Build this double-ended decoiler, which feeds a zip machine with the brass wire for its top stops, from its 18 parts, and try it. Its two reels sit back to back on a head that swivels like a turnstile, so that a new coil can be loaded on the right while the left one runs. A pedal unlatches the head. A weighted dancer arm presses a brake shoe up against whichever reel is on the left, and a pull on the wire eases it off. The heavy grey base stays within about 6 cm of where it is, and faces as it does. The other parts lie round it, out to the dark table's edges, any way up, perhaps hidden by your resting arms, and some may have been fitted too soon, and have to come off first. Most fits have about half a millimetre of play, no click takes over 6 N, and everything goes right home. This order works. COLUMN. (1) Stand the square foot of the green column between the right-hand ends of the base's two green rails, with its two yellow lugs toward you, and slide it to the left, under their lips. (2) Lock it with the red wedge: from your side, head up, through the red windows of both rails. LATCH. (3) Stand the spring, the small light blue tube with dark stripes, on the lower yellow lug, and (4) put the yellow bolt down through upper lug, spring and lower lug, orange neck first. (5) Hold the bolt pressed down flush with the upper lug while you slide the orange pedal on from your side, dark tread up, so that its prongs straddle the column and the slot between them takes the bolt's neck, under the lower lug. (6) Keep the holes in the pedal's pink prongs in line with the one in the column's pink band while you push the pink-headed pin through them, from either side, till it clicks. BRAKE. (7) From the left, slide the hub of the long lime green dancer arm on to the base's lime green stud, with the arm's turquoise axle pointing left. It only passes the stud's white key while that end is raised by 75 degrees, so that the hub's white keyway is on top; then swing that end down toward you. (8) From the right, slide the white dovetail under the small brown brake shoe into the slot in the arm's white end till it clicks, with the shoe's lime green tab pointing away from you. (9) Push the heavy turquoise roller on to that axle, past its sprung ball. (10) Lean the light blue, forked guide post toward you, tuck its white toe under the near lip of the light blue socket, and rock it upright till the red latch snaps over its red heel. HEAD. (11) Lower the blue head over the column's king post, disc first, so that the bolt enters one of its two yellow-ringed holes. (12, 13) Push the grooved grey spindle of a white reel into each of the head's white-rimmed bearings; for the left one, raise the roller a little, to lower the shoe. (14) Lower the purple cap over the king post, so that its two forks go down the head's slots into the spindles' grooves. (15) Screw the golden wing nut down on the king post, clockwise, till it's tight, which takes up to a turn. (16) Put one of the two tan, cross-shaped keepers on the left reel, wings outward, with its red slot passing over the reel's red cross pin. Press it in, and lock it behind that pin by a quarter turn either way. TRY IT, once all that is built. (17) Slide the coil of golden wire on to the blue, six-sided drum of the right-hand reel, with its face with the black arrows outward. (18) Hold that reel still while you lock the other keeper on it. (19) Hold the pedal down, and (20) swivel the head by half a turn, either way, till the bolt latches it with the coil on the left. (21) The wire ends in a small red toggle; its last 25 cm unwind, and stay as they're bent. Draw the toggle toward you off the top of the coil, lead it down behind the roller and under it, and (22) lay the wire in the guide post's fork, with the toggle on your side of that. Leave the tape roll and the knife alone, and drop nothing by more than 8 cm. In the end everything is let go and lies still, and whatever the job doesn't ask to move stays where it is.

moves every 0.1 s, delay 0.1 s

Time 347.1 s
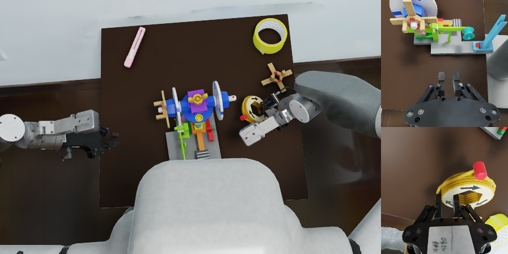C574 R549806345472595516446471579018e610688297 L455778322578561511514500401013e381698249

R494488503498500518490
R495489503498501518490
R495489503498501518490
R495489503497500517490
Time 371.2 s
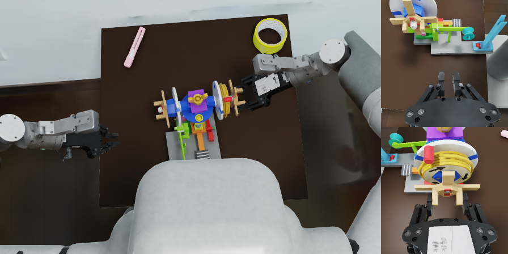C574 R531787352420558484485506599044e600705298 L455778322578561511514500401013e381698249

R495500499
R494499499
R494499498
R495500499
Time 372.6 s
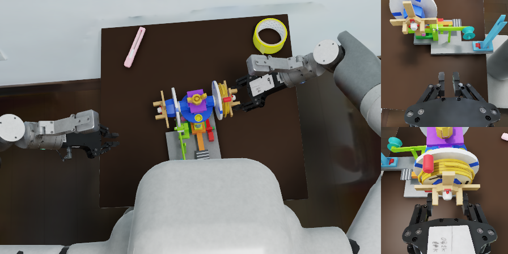C574 R528787352420558484485506599044e600704300 L455778322578561511514500401013e381698249

hold
hold
L515498503505501504487
L529496506510503507487
L535492504510505505495
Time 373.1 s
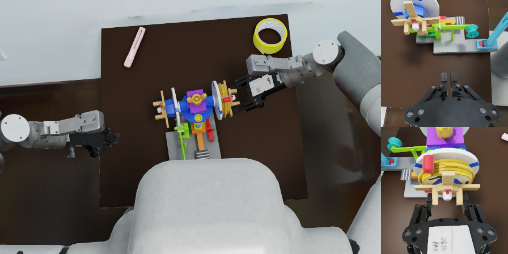C574 R528787352420558484485506599044e600704300 L458778324575565514513505401003e382699249

L535492504509505505500
L536491506511504507500
L535490505510504506500
L535490504509505506500
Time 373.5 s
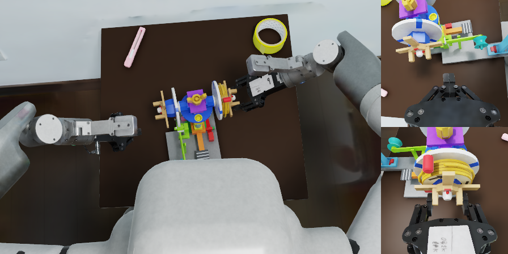C574 R528787352420558484485506599044e600704300 L472775327567571520505522403000e384703253

L536490506510505507500
L536488506510505506500
L536489505510506506500
L537490506510506507500
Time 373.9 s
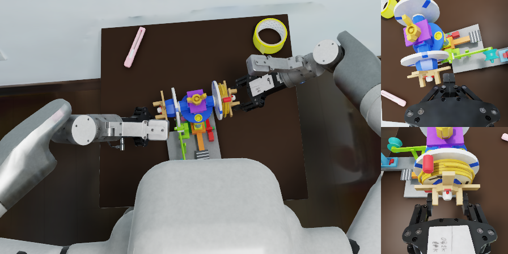C574 R528787352420558484485506599044e600704300 L484772330560576526495536407000e389710259

L535490504508505506500
L536490504508505507500
L537492505509506508500
L537492504509507507500
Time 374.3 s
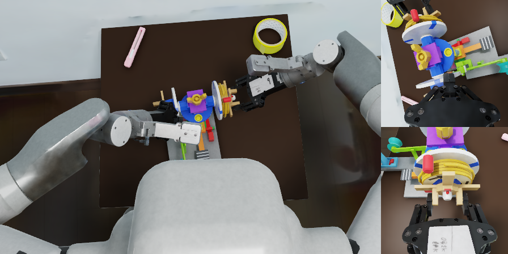C574 R528787352420558484485506599044e600704300 L497770333552579532484546413000e397716269

L535495505508506508500
L536498506509506509500
L534498505508506508500
L528504503506505507500
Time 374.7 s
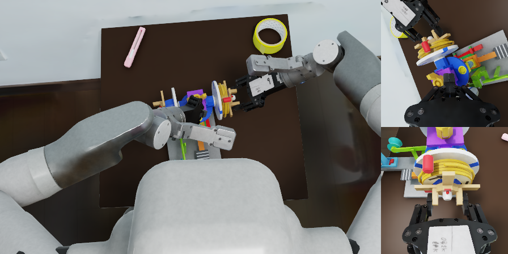C574 R528787352420558484485506599044e600704300 L511769336544581538471553420000e408719281

L522508504505504506500
L518510502504503505500
L514508503504503504500
L511507502503503504500
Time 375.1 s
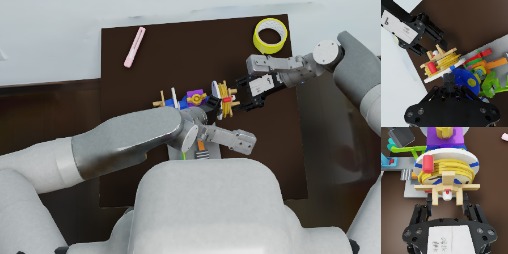C574 R528787352420558484485506599044e600704300 L518772338540582542463556426000e416719288

L508505502502502503500
L505505502
L502506504
L501506504
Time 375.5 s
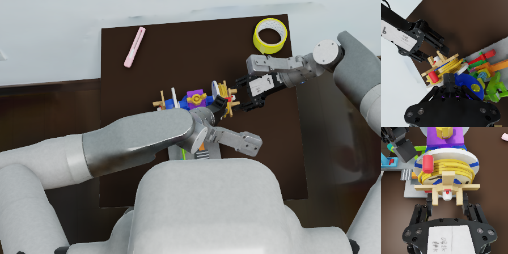C574 R528787352420558484485506599044e600704300 L520774340538582543460556427000e419720290

L501504502
L500503502
L500504502
L500503502
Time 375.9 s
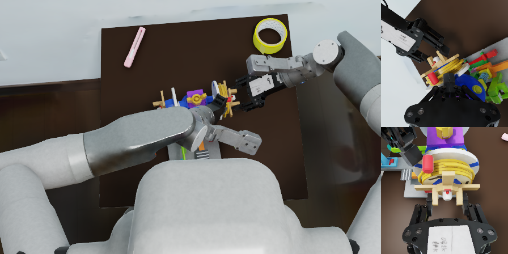C574 R528787352420558484485506599044e600704300 L520775340538582542460556427000e419720290

L500502501
L499502501
L499502501
L499502501
L499502501
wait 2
R498499499500498499490
R498499500
R498499500508499500490
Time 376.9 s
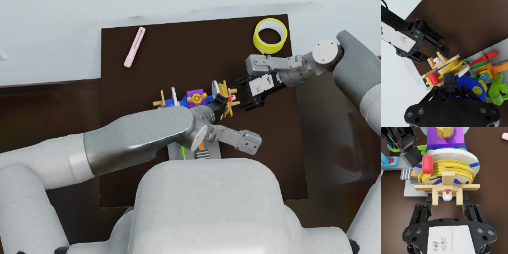C574 R528787352421559483484506598044e601703299 L520775341539582542460556428000e419720290

R498499501515500502490
R498499499517500503490
R498500499517500503490
R498500499517501503490
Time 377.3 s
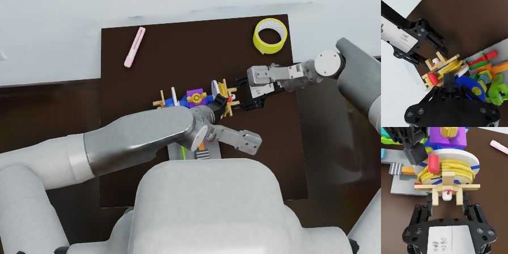C574 R528787353420559496483485597044e605702296 L520776341538582542460556427000e419720290

R498499499517501503490
R499499499517501503490
R499499499517501503490
R499500499517500503490
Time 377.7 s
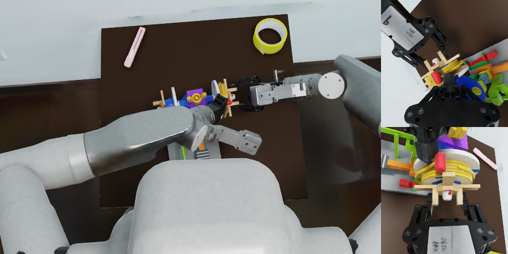C574 R528787353417554514486456588044e611702290 L520776341538582542460556427000e419720290

R500500499517500504490
R500499499516501504490
R500499499516501503490
R500499499517500503490
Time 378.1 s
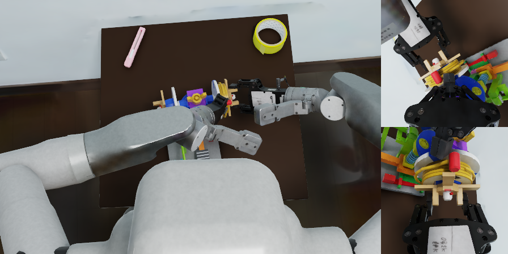C574 R528786354415546525488436576044e613704286 L520776341539582542460556427000e419720290

R500499499517501503490
R500499499517501503490
R500499499517500503490e497507498
R500500499516500503490e495508500
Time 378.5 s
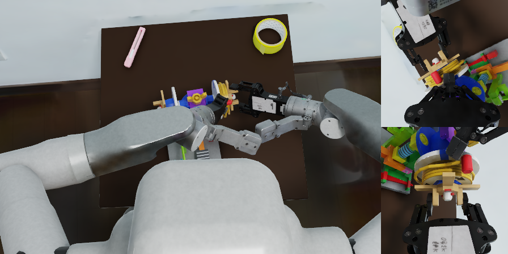C574 R528786354413533536492418556044e613707283 L520776341539582542460556427000e419720290

R499500499517500503490
R499500499517501503490
R499500499516501503490
R499500499517500503490
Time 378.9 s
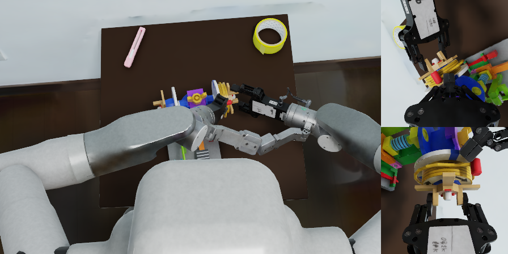C574 R528785354412519544496406533044e610711283 L520776341539582542460556427000e419720290

R499500499517500503490
R499500500517501503490
R499499499517501503490
R499500499509500502490
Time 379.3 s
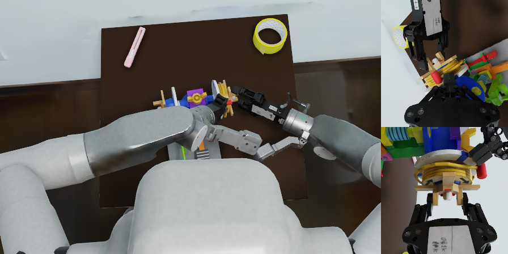C574 R528785354412503547501400507044e605717283 L520776340539582542460556427000e419720290

hold
hold
hold
hold
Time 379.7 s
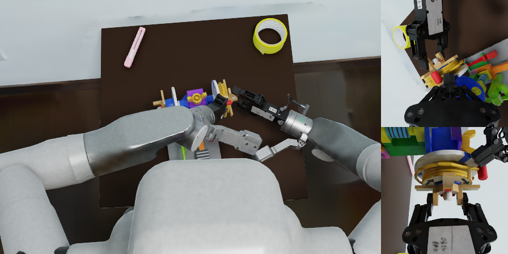C574 R528785354412499548502400503044e603719283 L520776340539582542460556427000e419720290

R501501500
R502502500
R502502500500500500514 L499492496501502503540
R502502500500500499513 L500485491502505505540
R512501495500500499510 L502484494503511507540
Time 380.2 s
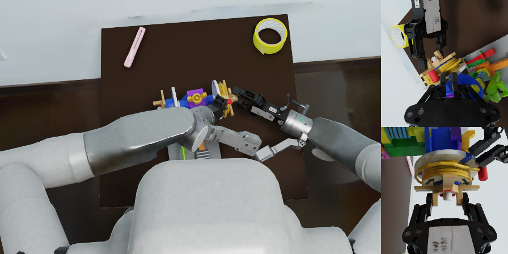C574 R527785354412499547503400503050e603719283 L519774340536583542457555428019e419719291

R523501489 L501489497504516509537
R529508481499501496460 L500491501504516509525
R527512475497500493460 L499493501503514508512
R522511478497500493460 L500494502503510506500
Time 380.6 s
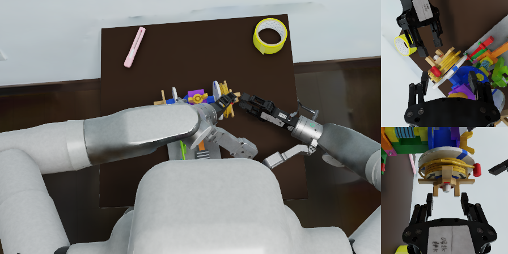C574 R534786349411501546501400503035e607717280 L519771338534586538437551441064e419712297

R505509478496500491475 L499495501503511506500e502480514
R490510472494499487489 L499495500503513508500e502476516
R489505476495499491500 L498494503503511507500
R486503481496499491500 L499495501502511506500
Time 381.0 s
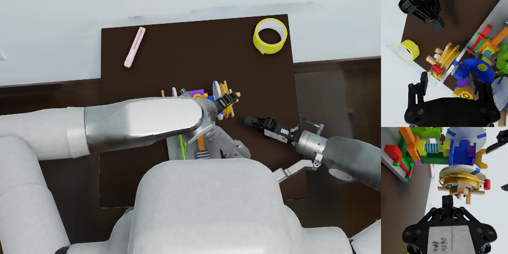C574 R534790338412517544486401510000e615711275 L518769339531588535424546453065e419705302

R480507482495499488500 L498496501502513507500
R481503485496499491500 L499496501502511506500e503479511
R481505487496499491500 L498496502502511506500e503477511
R478511487495499488500 L497495502503514507500
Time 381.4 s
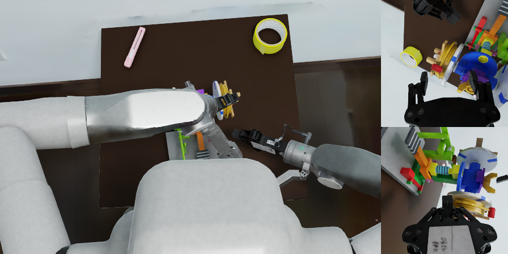C574 R525794330415535541469406516000e618707274 L517768340528590532413538470065e420698306

R479508489496499490500 L497496502502511505500
R478510491496498491500 L497497501501511506500
R476515490495498489500 L497497501501513507500e505478509
R478512492496499491500 L498496502502511505500e505477508
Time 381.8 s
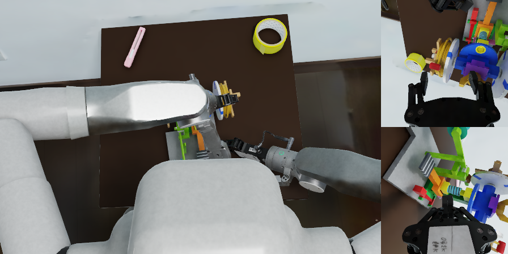C574 R516800324422551535453414521000e616708276 L516767340526592528406531486065e421692309

R479514494495498491500 L497496504502511505500
R478521495494498488500 L496498502501514507500
R479515497496498491500 L497498502501511505500
R490506499498499496500 L497498502501512506500
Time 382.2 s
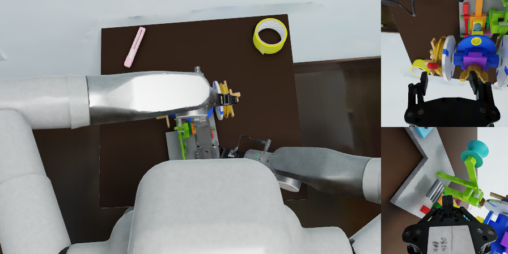C574 R507806321428563529442422525000e612711280 L514766341524594526403524501065e423685311

R501503502 L496498502501517507500e507478506
R505502503 L495497503502518507500e508476506
R504502502 L493497505502518508500
R504502502 L494499504501519508500
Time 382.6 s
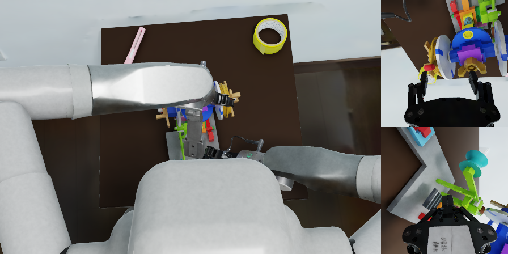C574 R505806320429564528441423525000e610713282 L512766342520596521404515524065e425679313

R504502502 L495499504501518507500
R503501502 L495500503500518507500
R503501502 L495500503500518507500
R502501501 L495500504500518506500
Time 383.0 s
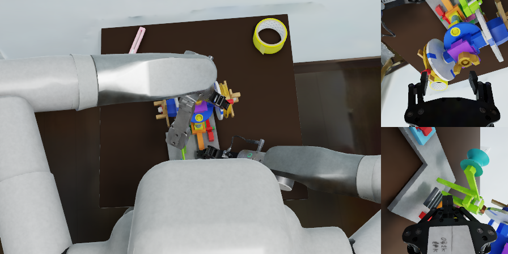C574 R506806321429565528441424525000e610712282 L510766344515598516415504552065e428674314

L495500503499519506500
L494501503499518506500
L495501503499518505500
L495502502499519505500
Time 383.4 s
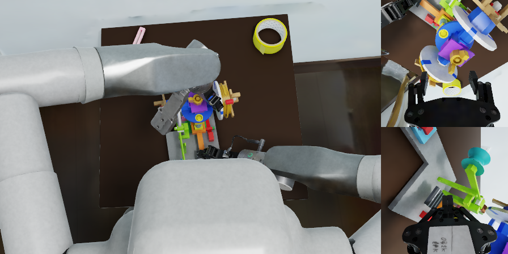C574 R506807321429565528440424525000e610712282 L507766345510599511432499573065e431672315

L496503502499518505500
L498503500498518505500e513491502
L498504500497519504500e515486503
L494503503498519505500
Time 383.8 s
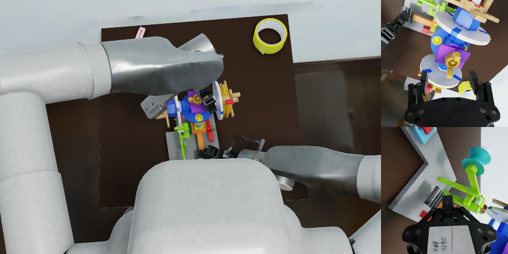C574 R506807321429565529440424525000e610712282 L506768346507600505455498590065e435671316

L494504502498518505500
L497505501498518505500
L497505501498519505500e528473500
L497503501499511503500e520479499
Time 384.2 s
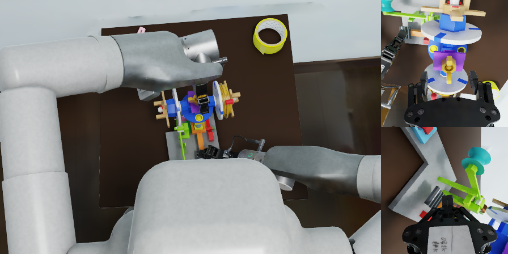C574 R506807321429565529440424525000e610712282 L505770346503600500478500597065e440666316

L495500504501503502500
L498500501
hold
hold
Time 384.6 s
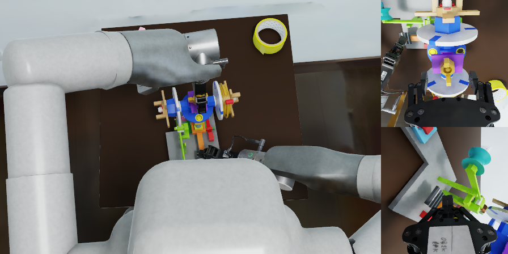C574 R506807321429565529440424525000e610713282 L504770347501600500483500599065e444662316

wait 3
R500505500 L500510499
R500509500 L500519499
R500508498 L499516499
R499507498 L500514499
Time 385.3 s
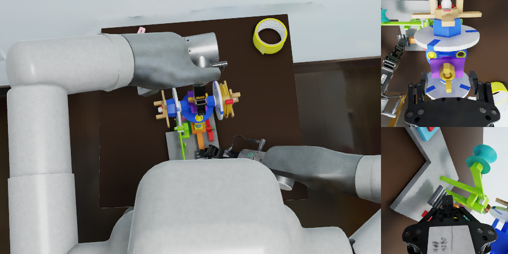C574 R507809321430565529440424525000e609713282 L504774347501600500484500599065e445664317

R498507498 L500514501500499501500
R498507498 L500515499
R499505498 L500508500
R499506498 L500506500
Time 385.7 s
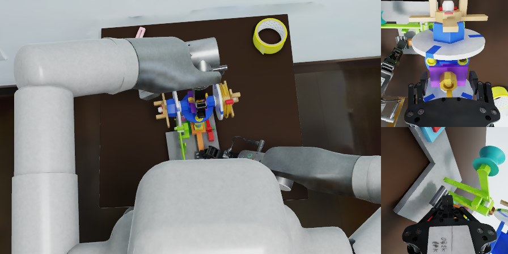C574 R506811322430565529441424525000e608715282 L504779347500600500483500599065e446668317

R499508499 L500506501
R499508499 L500507500
R500508499 L500504500500500500477
R500508499 L500502500500500500477
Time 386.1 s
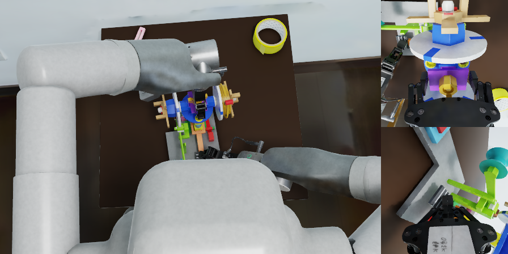C574 R506813322429564529441424525000e607716282 L504781347500600500483500599061e447669317

R500509499 L500501500500500500485
R500507499 L500501501501500500487
R500504498 L500501501501500500487
R500502498 L500501500500500500487
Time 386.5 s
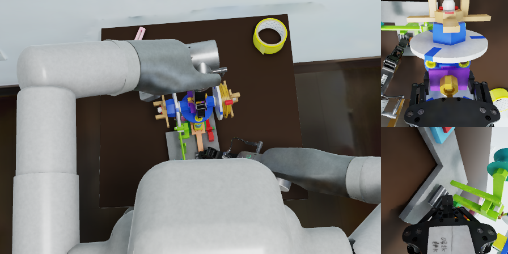C574 R506815322429564529441424525000e606717282 L504781347500600500483500599056e447669317

R500501498
R500501498
R500501498
R500501498
R500501498
R500501498
L500500500500492500490
L500500500500484500490
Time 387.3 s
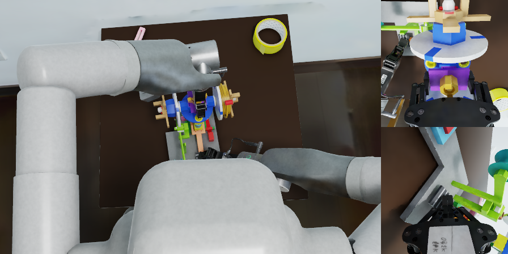C574 R506816321429565529440424525000e606717282 L504781347500600501479499598056e446671317

L500501500499481499490
L500501500499481499490
L500501500500489500490e499501500
Le504494500
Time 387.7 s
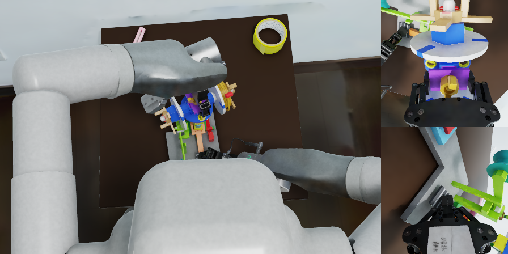C574 R506816321429565529440424525000e606717282 L504781347500600500458500591056e443675317

hold
hold
hold
L499501500500492500490
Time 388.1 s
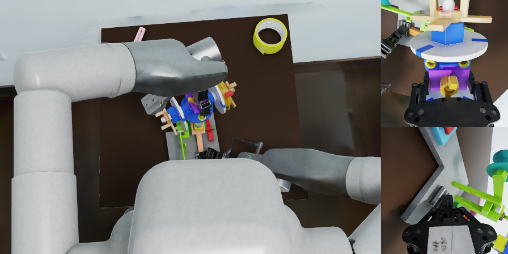C574 R506816321429565529440424525000e606717282 L504781347500600500456500590056e444674317

L499501500500484500490
L500501499499481500490
L500501500499481500490e502495500
L500501500500481499490e503492500
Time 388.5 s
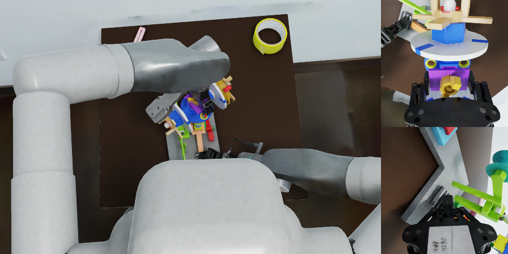C574 R506816321429565529440424525000e606717282 L504781347500600500437500578056e443676317

L498501500500481500490
L499501499500481501490
L499501499500481501490
L499501499500482500490
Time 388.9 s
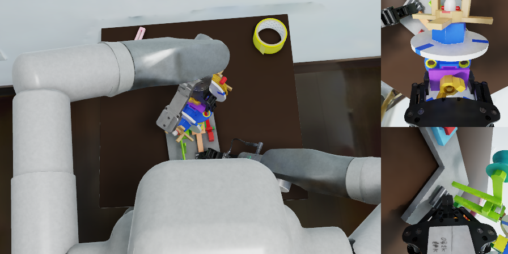C574 R506816321429565529440424525000e606717282 L504781347500600500417500556056e443674317

L499501499500482500490e493509499
L499501499499481500490e492512499
L501501499499481499490
L501501499500481499490
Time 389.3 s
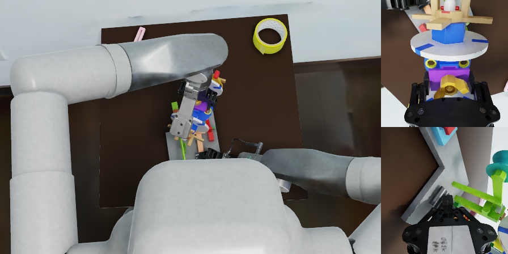C574 R506816321429565529440424525000e606717282 L504781347500600500405500530056e442676317

L500501499500481500490
L500501499499481500490
L500501499499481500490
L500501499500481499490
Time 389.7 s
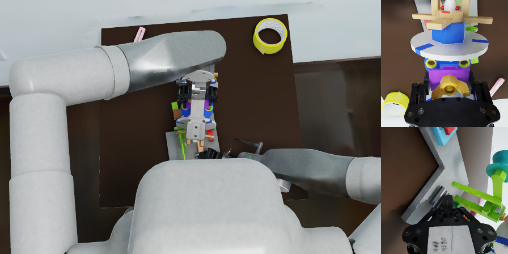C574 R506816321429565529440424525000e606717282 L504781347500600500400500502056e441678316

L501501499500481499490
L500501498499480500490
L501501498499481500490
L501501499500481499490
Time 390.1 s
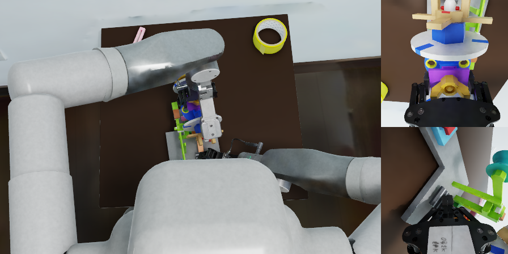C574 R506816321429565529440424525000e606717282 L504781347500600500404500473056e439680316

L501501499500481499490
L501501499500481499490
L501501499500481499490e501498500
R500494500 L501501499499481499490e502497501
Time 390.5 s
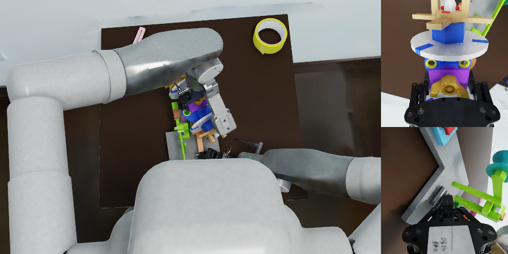C574 R506816321429565529440424525000e606717282 L504781347500600500416500446056e439681316

R500488500 L501501499500482500490
R500486501 L502501499500483500490
R500487502 L502501499500486500490
R500489503 L502500499500489499490
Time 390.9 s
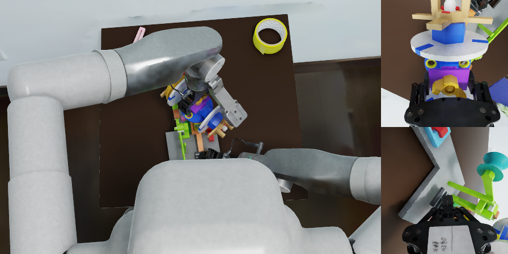C574 R506812320429565528440424525000e608715282 L503781347500600500433500426056e439681316

R500493504 L502500499500494499490
R500494503 L502501499500494499490
R500492502 L502501499500491499490
R500490503 L502501499500490499490e502498501
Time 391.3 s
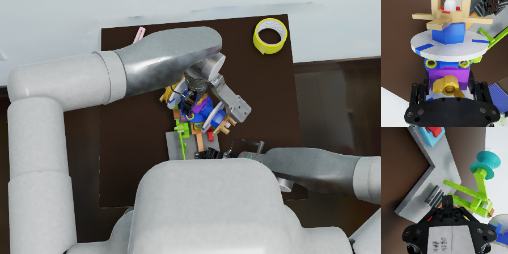C574 R506810320429565528440424525000e609714282 L503781347500600501443500418056e438682316

R500491504 L502501499500491499490e502497501
R500494504 L501501500500488500490
R500497503 L501501499500483500490
R500498503 L502501499500481500490
